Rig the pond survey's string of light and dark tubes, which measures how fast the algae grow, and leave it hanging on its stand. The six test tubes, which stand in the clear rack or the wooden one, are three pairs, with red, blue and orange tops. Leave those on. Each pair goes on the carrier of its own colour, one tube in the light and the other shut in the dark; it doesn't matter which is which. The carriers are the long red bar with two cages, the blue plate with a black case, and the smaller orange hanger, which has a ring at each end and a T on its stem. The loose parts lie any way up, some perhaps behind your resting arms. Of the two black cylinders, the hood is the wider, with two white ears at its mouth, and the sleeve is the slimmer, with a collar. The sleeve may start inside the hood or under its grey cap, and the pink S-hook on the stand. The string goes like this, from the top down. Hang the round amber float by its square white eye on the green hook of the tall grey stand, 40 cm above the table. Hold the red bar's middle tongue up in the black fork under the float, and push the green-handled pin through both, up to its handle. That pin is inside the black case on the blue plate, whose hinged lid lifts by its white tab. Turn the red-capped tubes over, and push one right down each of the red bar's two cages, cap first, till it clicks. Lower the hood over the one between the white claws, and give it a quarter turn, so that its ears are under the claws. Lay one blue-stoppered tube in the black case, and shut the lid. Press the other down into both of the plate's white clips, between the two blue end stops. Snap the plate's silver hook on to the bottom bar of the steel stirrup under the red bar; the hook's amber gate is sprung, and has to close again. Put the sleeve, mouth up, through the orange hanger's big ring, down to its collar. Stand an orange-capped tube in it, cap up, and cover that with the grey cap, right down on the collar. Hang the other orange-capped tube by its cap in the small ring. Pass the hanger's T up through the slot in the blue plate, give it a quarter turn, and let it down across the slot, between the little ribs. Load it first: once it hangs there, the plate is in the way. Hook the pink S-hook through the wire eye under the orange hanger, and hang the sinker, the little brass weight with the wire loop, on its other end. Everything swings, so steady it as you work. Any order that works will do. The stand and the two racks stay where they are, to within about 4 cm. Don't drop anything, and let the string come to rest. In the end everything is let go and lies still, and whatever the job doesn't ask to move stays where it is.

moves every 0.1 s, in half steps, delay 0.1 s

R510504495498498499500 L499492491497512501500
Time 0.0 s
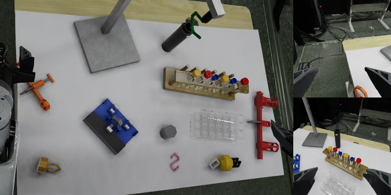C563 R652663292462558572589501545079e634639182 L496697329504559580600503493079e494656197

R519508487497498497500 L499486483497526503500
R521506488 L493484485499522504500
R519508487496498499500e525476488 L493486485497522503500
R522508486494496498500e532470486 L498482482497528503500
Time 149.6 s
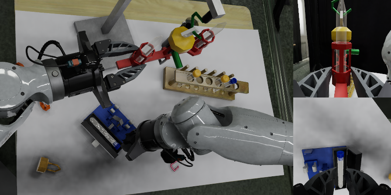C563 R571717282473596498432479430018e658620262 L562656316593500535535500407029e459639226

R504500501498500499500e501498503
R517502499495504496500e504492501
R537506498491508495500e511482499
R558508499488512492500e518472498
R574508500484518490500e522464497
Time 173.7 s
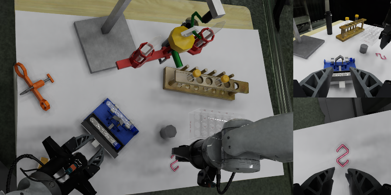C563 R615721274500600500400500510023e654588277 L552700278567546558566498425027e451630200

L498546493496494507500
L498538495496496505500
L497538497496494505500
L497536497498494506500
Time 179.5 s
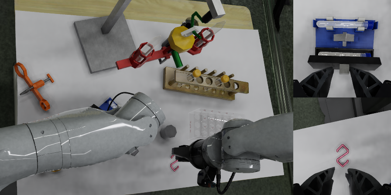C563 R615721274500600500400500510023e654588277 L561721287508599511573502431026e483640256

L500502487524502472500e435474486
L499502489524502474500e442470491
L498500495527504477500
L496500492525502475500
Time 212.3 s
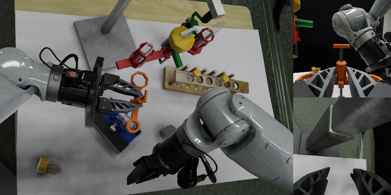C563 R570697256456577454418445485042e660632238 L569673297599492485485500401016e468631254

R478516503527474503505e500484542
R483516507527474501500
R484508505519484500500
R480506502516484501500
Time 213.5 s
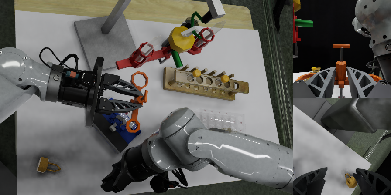C563 R557706259467592477435460435048e654633251 L569673297599492485485500401016e468631254

R471510505514484503500
R476510502512488502500e483492538
R473508504512488502500e482484547
R480510510515486499500
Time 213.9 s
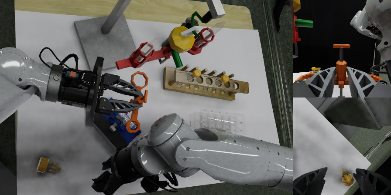C563 R553707260467592482442464427048e651634254 L569673297599492485485500401016e468631254

R471510509514486503500
R471512505512486502500
R482508502508490501500e480484540
R480506502508490501500e479478548
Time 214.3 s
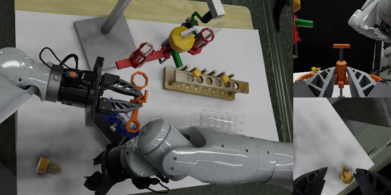C563 R547710262467594488449472418048e646634260 L569673297599492485485500401016e468631254

R479508512513486500500
R471508509514486503500
R473510505512488502500
R478508501508490501500e472482539
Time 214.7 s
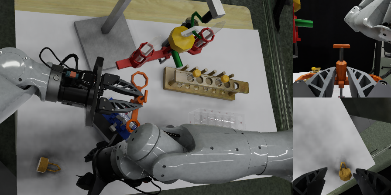C563 R543711263467594494457479412048e642632266 L569673297599492485485500401016e468631254

R478508503510490501500e469476547
R481508513513488500500
R478508507510488501500
R479508506510490501500
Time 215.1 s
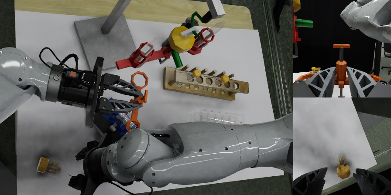C563 R538713264467594498463485408048e637629272 L569673297599492485485500401016e468631254

R482506502508492501500e474486527
R484506503506492500500e473480531
R490504509508492501500
R490504505506494500500
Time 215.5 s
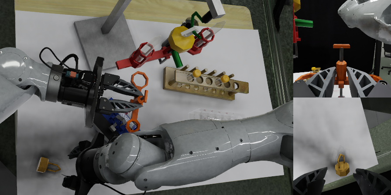C563 R535714265466594501469489406048e632628276 L569673297599492485485500401016e468631254

R489506501504494499500
R488504504506494500500e479488518
R490504503506496500500e481484519
R492502506506496500500
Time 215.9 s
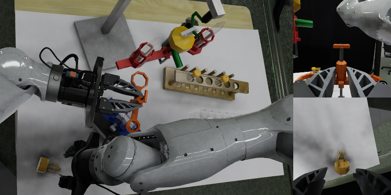C563 R533715265465594502471492405048e629627278 L569673297599492485485500401016e468631254

R492504504504496501500
R494504504504496501500
R495504502503496499500
R493502502503496499500e483490511
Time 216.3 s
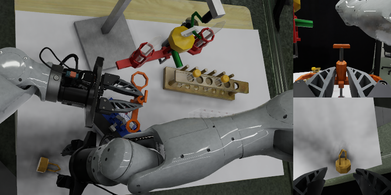C563 R531716266465593505474495404048e627626279 L569673297599492485485500401016e468631254

R491502501504496501500e483488513
R492502504504496501500
R494504504504496499500
R492502504
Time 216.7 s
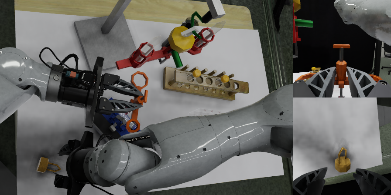C563 R530716266464593506476497403048e625625281 L569673297599492485485500401016e468631254

R493502502504496499500
R495504502504496499500
R495504502
R497502503
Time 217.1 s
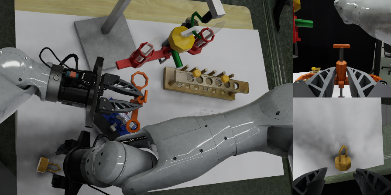C563 R529716266464593507478499402048e623625281 L569673297599492485485500401016e468631254

hold
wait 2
R496512499
R492522499
R491528495
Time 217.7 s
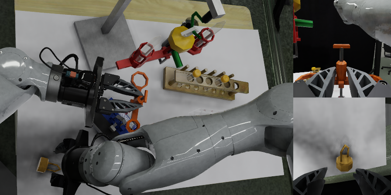C563 R528718267464593508478500402048e622626281 L569673297599492485485500401016e468631254

R491524495
R491526495
R489528496
R491528495
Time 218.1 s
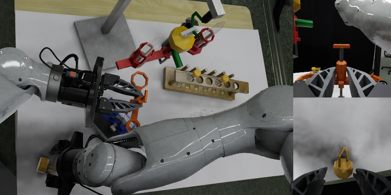C563 R526723267464593508478500402048e619628280 L569673297599492485485500401016e468631254

R491526497
R492526497
R494516498
R499506496
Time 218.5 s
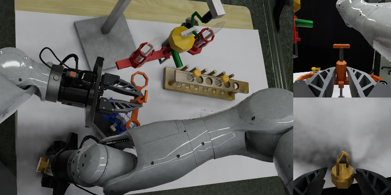C563 R524727267464593508478500402048e616630279 L569673297599492485485500401016e468631254

hold
hold
R501500498500500500460
R501500498500500500460
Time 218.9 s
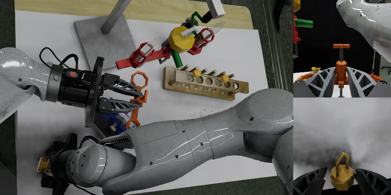C563 R524728267464593508479500402041e615630279 L569673297599492485485500401016e468631254

R501500498500500500466
R501500498500500500467
R501500498500500500467
R500500500500500500467
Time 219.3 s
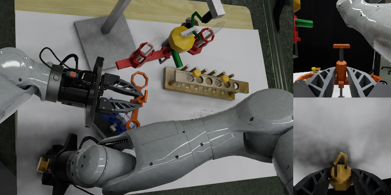C563 R524728266464593508479500402034e615630279 L569673297599492485485500401016e468631254

R500488500
R500476500
R497468503
R498476506
